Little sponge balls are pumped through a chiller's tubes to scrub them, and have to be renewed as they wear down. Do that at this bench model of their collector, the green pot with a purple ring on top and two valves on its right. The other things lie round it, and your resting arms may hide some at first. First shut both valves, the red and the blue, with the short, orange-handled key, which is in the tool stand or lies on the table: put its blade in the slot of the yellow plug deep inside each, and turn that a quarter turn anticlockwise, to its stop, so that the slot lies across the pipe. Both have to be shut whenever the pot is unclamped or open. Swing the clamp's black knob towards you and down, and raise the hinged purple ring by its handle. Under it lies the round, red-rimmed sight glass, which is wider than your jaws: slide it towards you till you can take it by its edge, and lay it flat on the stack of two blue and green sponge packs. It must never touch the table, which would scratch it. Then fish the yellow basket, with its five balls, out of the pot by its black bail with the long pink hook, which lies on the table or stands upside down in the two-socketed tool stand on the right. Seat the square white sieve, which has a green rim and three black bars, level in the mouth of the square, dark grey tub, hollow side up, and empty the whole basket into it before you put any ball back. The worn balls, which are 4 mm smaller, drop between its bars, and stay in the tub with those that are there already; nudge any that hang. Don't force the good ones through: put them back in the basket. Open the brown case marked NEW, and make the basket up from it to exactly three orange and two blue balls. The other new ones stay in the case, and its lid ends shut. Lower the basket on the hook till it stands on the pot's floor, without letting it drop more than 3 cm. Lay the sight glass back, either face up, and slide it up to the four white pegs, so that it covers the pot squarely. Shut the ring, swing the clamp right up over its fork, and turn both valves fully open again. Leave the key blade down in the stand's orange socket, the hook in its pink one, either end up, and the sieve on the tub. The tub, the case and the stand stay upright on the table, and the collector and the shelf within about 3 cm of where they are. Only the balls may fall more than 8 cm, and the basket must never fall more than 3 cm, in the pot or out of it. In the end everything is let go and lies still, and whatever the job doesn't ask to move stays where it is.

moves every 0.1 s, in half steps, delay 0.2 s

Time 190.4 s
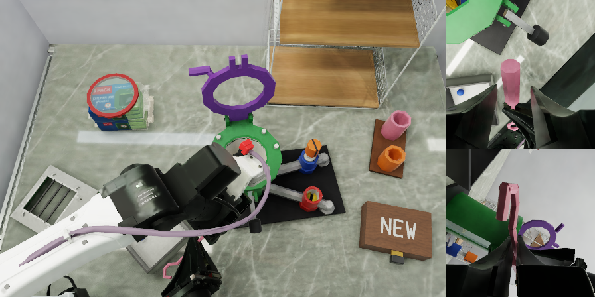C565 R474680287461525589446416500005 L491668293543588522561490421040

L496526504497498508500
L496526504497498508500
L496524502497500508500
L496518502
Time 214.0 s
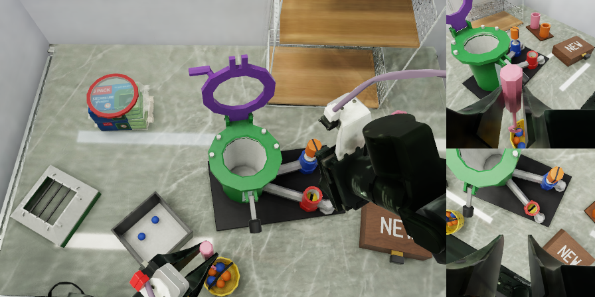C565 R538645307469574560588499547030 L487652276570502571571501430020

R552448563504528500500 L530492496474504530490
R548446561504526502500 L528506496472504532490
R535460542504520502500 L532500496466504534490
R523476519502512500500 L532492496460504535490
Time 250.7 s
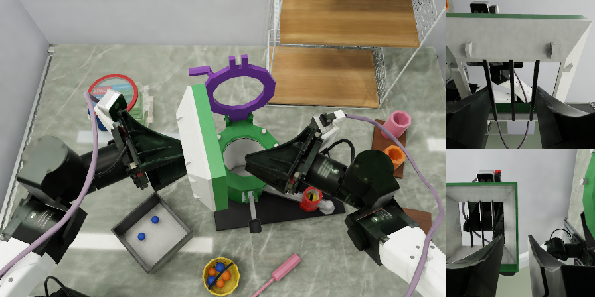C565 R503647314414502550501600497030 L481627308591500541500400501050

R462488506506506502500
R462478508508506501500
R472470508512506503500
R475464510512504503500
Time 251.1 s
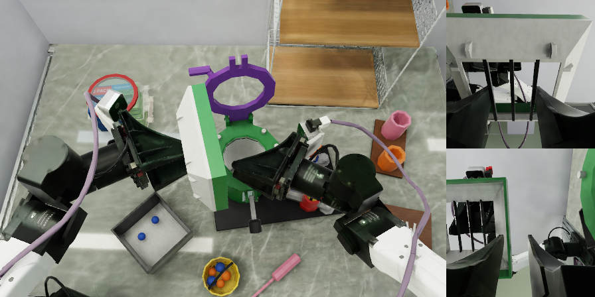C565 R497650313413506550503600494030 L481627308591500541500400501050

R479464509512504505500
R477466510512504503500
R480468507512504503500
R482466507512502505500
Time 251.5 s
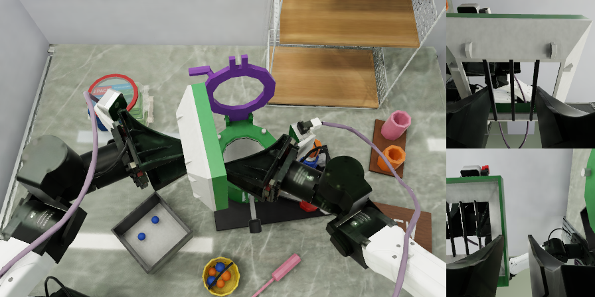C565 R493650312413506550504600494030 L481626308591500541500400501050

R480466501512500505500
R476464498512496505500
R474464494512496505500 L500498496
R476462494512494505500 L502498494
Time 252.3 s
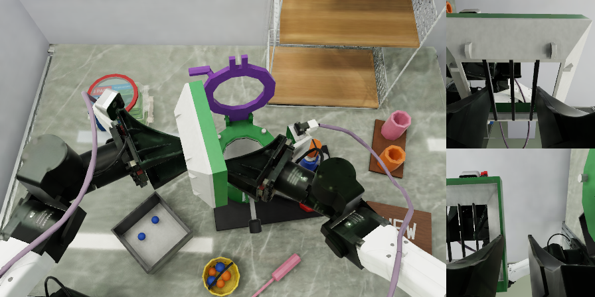C565 R492651314416507553504600494029 L480627310590501544501400501050

R479460489512492505500 L503496492
R479460489512492505500 L503496492
R479460489512492505500 L503496492
R487460489512490505510 L503496492
R495460488512488505510 L503496492
R501460488512488505508 L503498492
R507458489512488505500 L503502492
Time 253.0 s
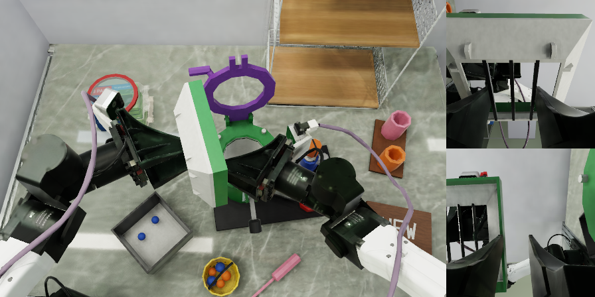C565 R492651314416507554504600494035 L480626310590501544501400501050

R507458489512488505500 L503504492
R512458493512492505500 L504504496
R516456499514496505500 L502504498
R520456505514500505500
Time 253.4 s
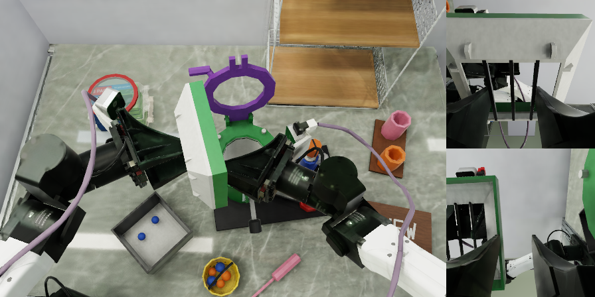C565 R492651313414507550504600494039 L481626309591500542500400501050

R518458505514500505500
R514460503512500505500
R508464499512498503500
R506464498512498503500
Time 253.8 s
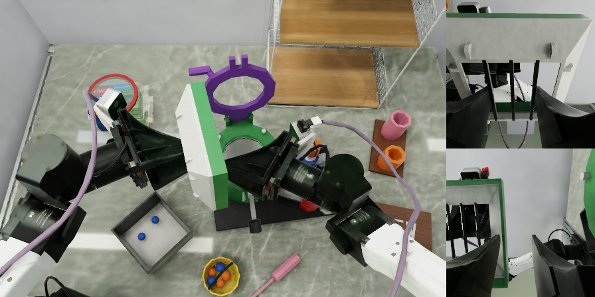C565 R494650314414506550504600494039 L481626308591501541500400501050

R506464498512500503500
R506464500512500503500 L500504500
R506466500510500503500 L500504500
R504474502508500501500
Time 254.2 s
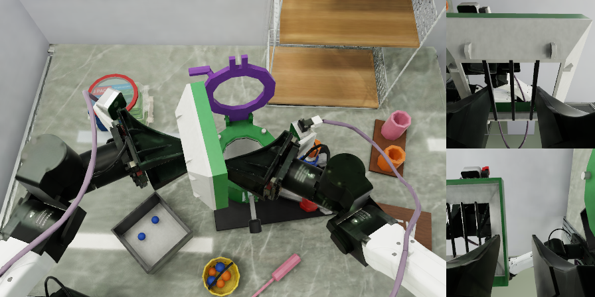C565 R495650313413505550503600495039 L481626308591500541500400501050

R500488502
hold
R498506500
R498506500
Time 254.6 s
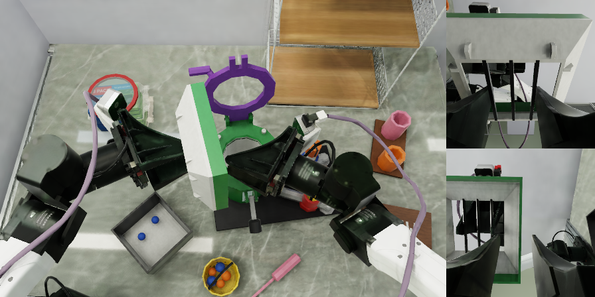C565 R495645313413501550502600500039 L481626308591500541500400501050

R498506502
R498504500
hold
hold
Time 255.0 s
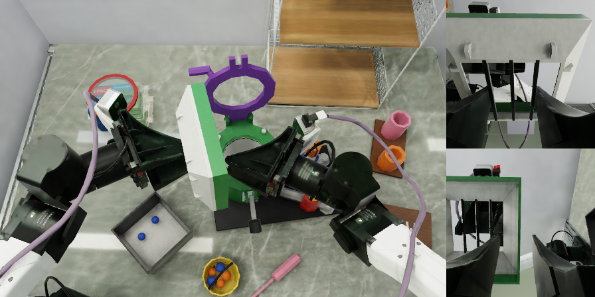C565 R495645313413502550502600500039 L481626308591500541500400501050

R492500503
R486498503500500502500
R480498503500498504500
R478500505
R474502502
R474496502498500506500
R480492503500502506500
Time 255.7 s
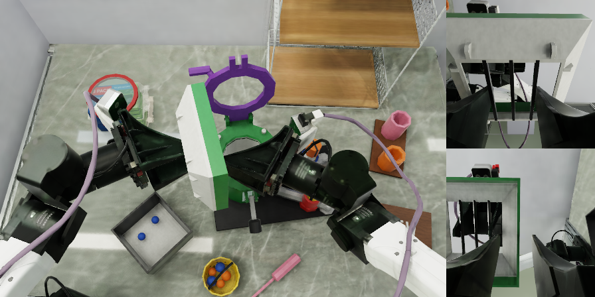C565 R493646314413503548503600499039 L481626308591500541500400501050

R482496503
R484500503498502504500
R482502501
R486500503
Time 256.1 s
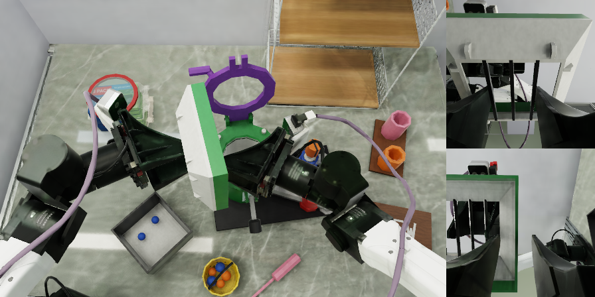C565 R491646313412502548502600500039 L481626308591500541500400501050

R490498503
R494494504
R494494504
R494494504
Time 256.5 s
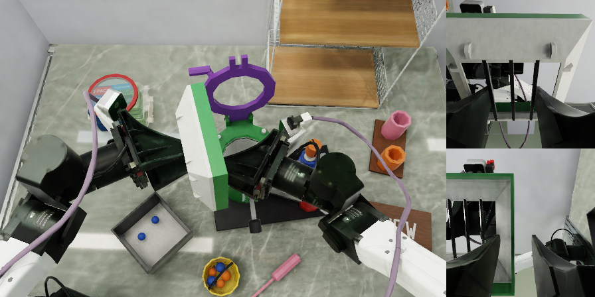C565 R490647312412503547503600499039 L481626308591500541500400501050

R494494504
R496496504
R498498504
hold
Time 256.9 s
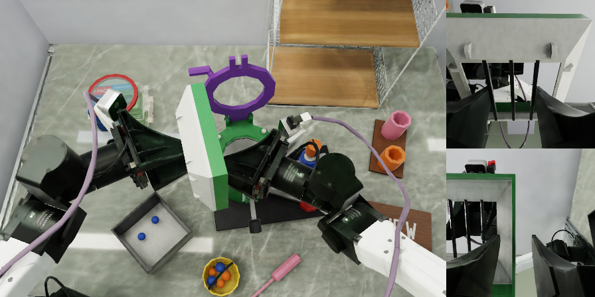C565 R489647313412502548502600499039 L481626308591500541500400501050

hold
hold
hold
hold
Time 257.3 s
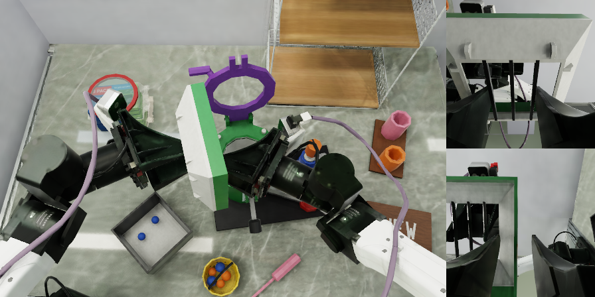C565 R489646313413501549500600499039 L481626308591500541500400501050

hold
R500502498498498500461
R500502498498498500461
R500502498500498498473
hold
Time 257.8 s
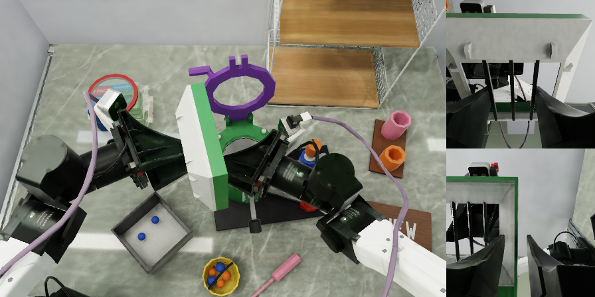C565 R489646313413501549500600499015 L481626308591500541500400501050

hold
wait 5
L500502500500500500514
L500502500500500500512
L500502500500500500512
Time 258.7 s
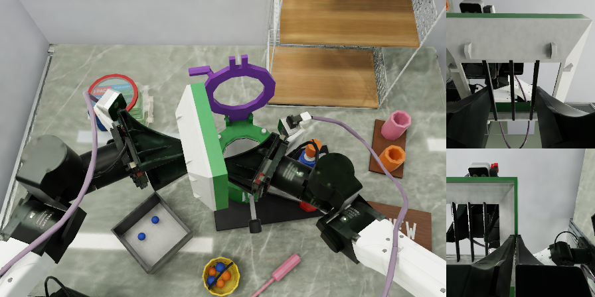C565 R489646313413501549500600498003 L481626308591500541500400501050

R500496500
R500492500
R500492500
R500492498
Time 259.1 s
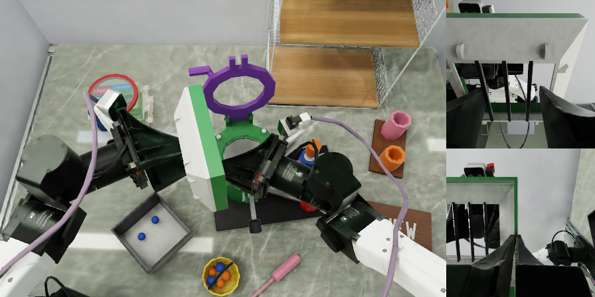C565 R489647313413503548502600498003 L481626308591500541500400501062

R500492498 L500500498500502500500
R500492498 L502502496
R500492500 L491502493498504500500
R500492500 L483502489498506500500
R500492500 L467506484494506500500
R500494502 L451512481490506503500
R500494502 L429512485491500509500
R500496504 L415514486493496514500
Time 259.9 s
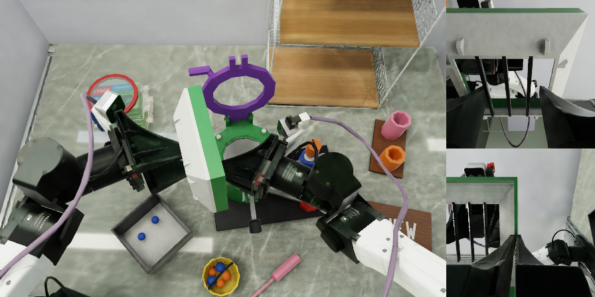C565 R489647313412502548502600498003 L479626307592500540500400500062

L425516489493498516500
L439514488496498528500
L451510485501500540500
L451510483501500550500
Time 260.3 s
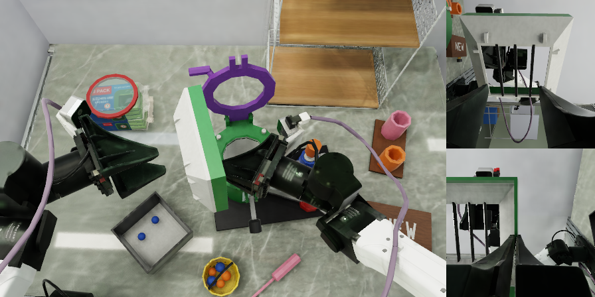C565 R489647313412502548501600499003 L466627307589505545505400501062

L445524486500496556500
R500508498496500498497 L441540484496494558500
R500516498492500497497 L440548478492494559500
R492524499499496484497 L438548478494494561500
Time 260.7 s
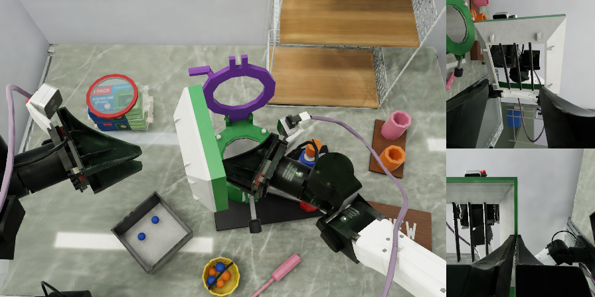C565 R489646313412501548501600499003 L459624306585520549526404494062

R486532499504494474497 L436542478494494561500
R480542499511492461497 L434538478498494560500
R476552496517490451497 L433532480500492560500
R476564494518490445497 L433528480500492560500
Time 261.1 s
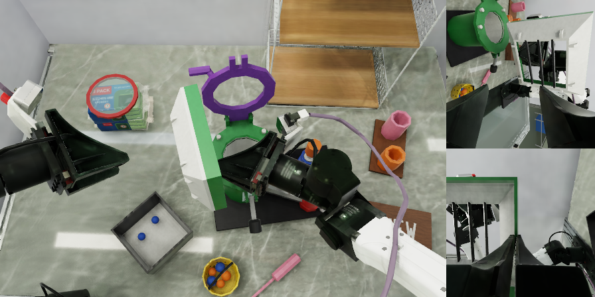C565 R487646314412505547507600503003 L451628306573543554554416493062

R475572492518488441497 L433524484502492560500
R480576493520488439497 L431522486502490560500
R482578493520490439497 L429522489502488560500
R486578493520490439497 L427518489502488560500
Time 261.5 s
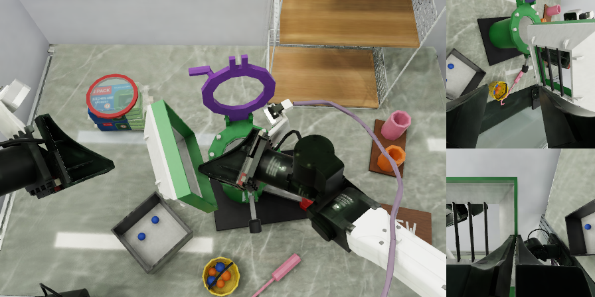C565 R483649313411516543525596514003 L444629305559556558573432491062

R488576493520490437497 L427514489502488560500
R489574493520488437497 L429512489502490560500
R491572493522488436497 L431512488502490560500
R493572490520488437497 L431510488502488560500
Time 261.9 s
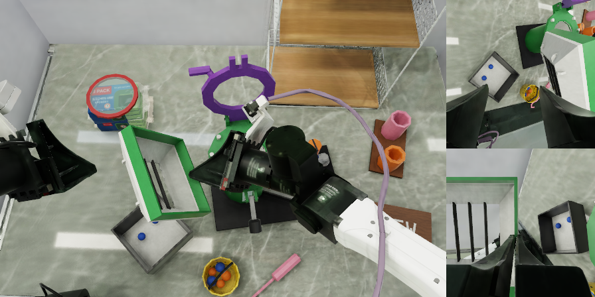C565 R478655314415533542546585527003 L435631305539566565589455493062

R495572488520488437497 L429506487504486560500
R497570488520486437497 L435504484506490556500
R499568488522486436497 L439502482507492552500
R501566490522486436497 L453502485504494538500
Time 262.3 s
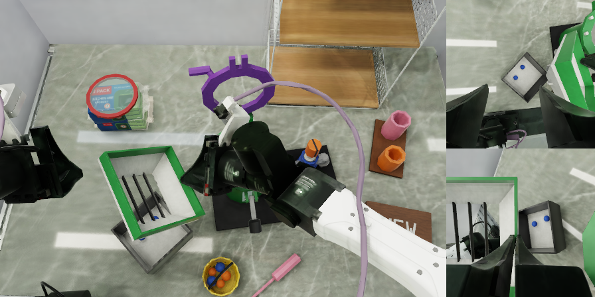C565 R474660313423548542563567540003 L427633304518572567598480495062

R503564490522488438497 L467506492500494524500
R503560490522488438497 L478506499497494514500
R505558492522488438497 L486508503495496508500
R506554494522488438497 L490508503494498504500
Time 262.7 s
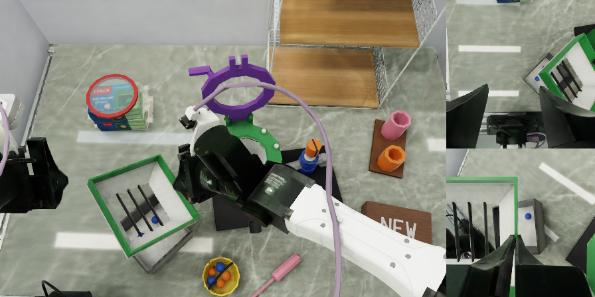C565 R469666312432560543572544553003 L422632302505570571600497496062

R504552496524488438497 L492508503494498504500
R496550498525488446497 L494508500494498502500
R490546499523488454497 L496506498
R496540498518490465497 L498502496
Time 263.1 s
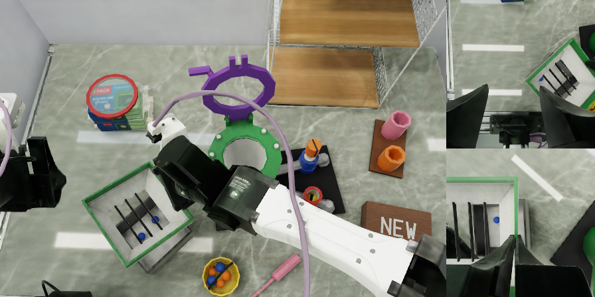C565 R463671312445569547576517563003 L421633303503571570600499496062

R512540497510494471497 L498502494
R524538496505498478497 L500502494
R528538494501500482497 L500500494
R528540492499500482497 L502500496
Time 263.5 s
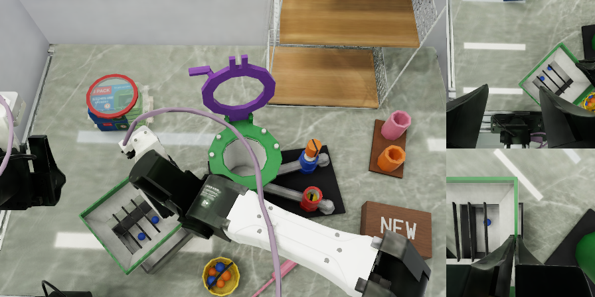C565 R459675312449570550573505568003 L421633303503572570600500497062

R528546492497500482497
R530552492495500482497
R531558490495500482497
R531560488495500482497
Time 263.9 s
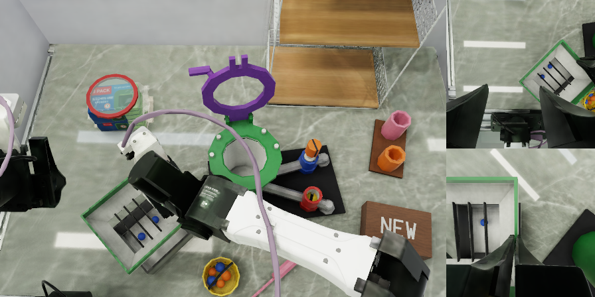C565 R460675312450570551573503568003 L421634302503573569600500497062

R527554488495500484497
R523542490495500486497
R522536493497500488497
R524534492497500488497
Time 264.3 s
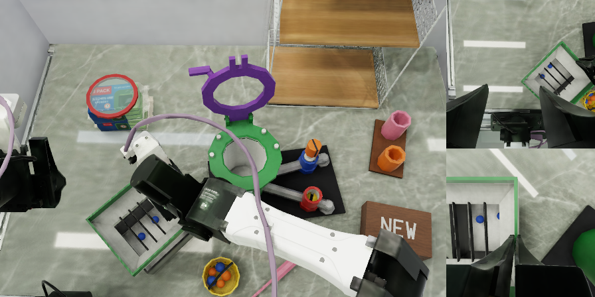C565 R461679311452572550573502568003 L421634302503573569600500497062

R524534492497500486497
R526534492497500486497
R524530492497500488497
R520522493497502490497
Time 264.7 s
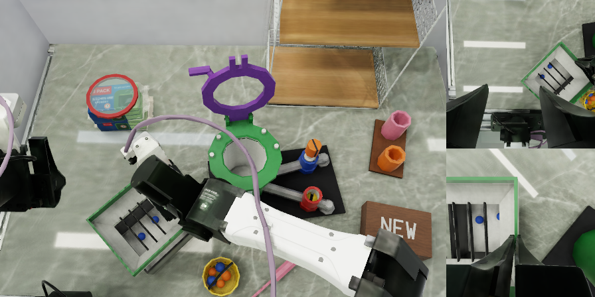C565 R461680311452572550573501568003 L421634302503572569600500497062

R514512495497502492497
R506502498
hold
hold
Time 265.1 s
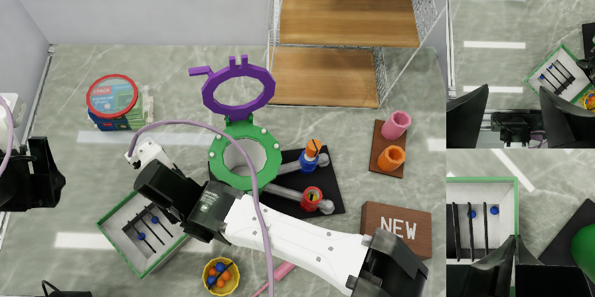C565 R464684311456575549573498568003 L421633302503572569600499497062

R496494500
R494494500
R494492502
R494490502
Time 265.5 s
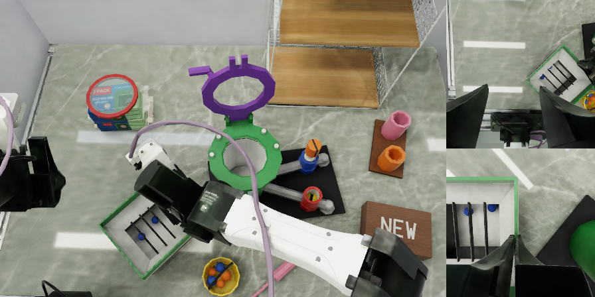C565 R465684310457576549573498568003 L421633302503572569600499497062

R494490502
R494492502
R496494500
R498496500
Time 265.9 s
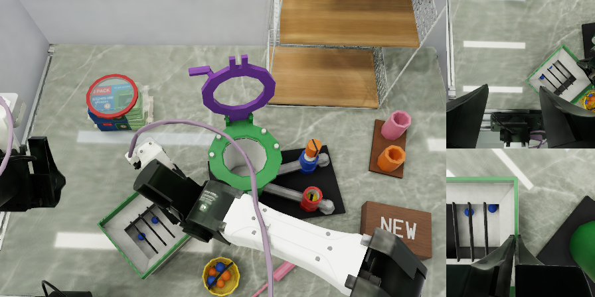C565 R464684311457576549573498568003 L421633302503572569600499497062

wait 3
R496504502500498504497
R492508505
R490514505
R492520505500498504497
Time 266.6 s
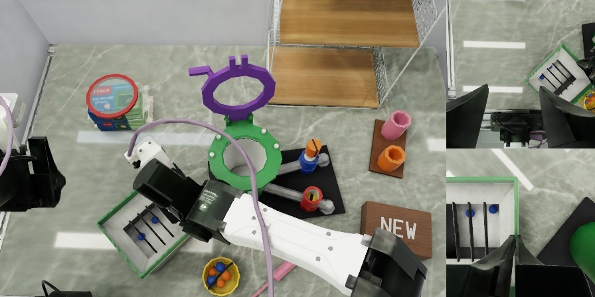C565 R464683311456575549573498568003 L421633302503572569600499497062

R494522504
R498528502
R502534498
R504540496
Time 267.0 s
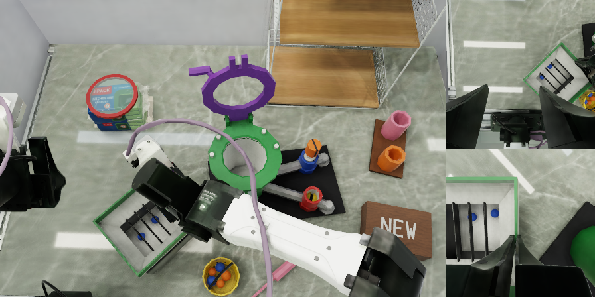C565 R462683312455574550573499568003 L421633302503572569600499497062

R504542496
R502538498
R502536498
R502536498
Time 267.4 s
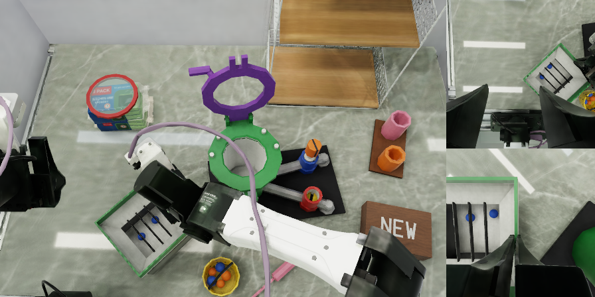C565 R463685312455574550573499568003 L421633302503572569600499497062

R504536496
R506538496496498498497
R506534496
R506530496
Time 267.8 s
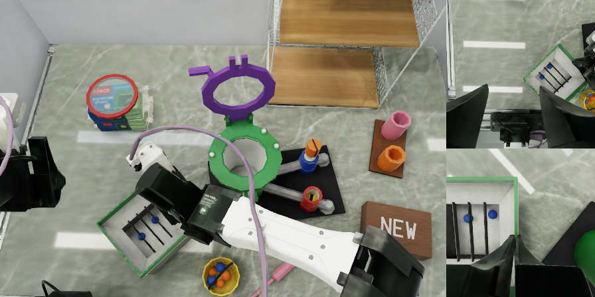C565 R463688312455574550573499568003 L421633302503572569600499497062

R506530496
R506530496
R506530496
R500500500500500500497
R500500500
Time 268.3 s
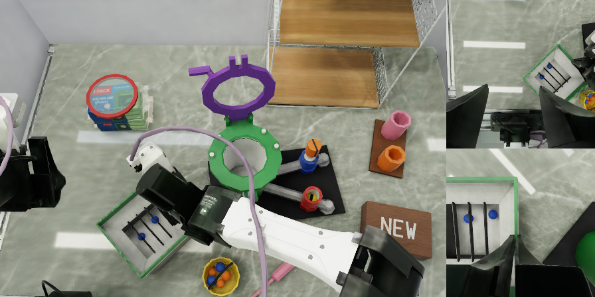C565 R462688311454573550573499568003 L421633302503572569600499497062

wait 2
R506500500
R510498497498500496497
R510502497
R508504497
R508508497
R508512497
R510518497
R512524497496500494497
R512524497496500494497
R512524497496500494497
R512522497498500494497
R512522495496500494497
R512522497498500494497
R512522495496500494497
R512522495496500494497
R512522495496500494497
R514516495495500492497
R516510495495500490497
R512500497495500492497
R506490498496500494497
R510490497496500494497
R508482497
R508476497
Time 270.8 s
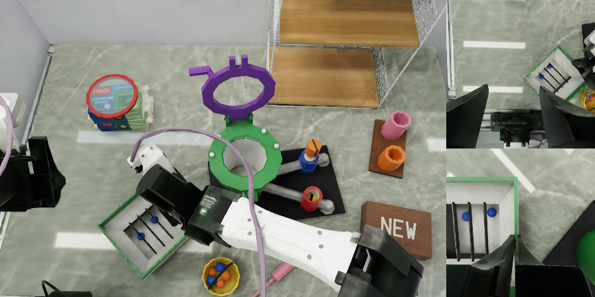C565 R463689311455575549573499568003 L421633302503572569600499497062

R508476497
R508476497
R508476497
R508476497
R508476497
R506478500
R504478500
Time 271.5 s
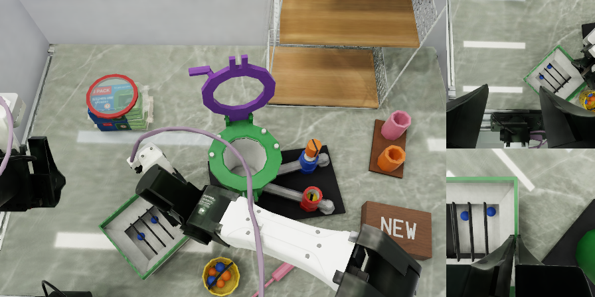C565 R463690311456576549573498568003 L421633302503572569600499497062

R502480502
R500482502
R500482504
R498484504
